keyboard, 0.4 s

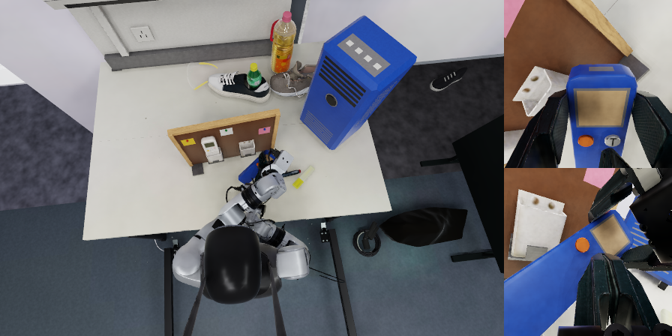R 29 892 281, 20 -12 97, 91 -35 -23, 0. L 47 882 325, -9 61 79, 72 58 -36, 46. Camera 1004, -1 95 31, 100 1 0

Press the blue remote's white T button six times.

R> f1 w1 L> x46
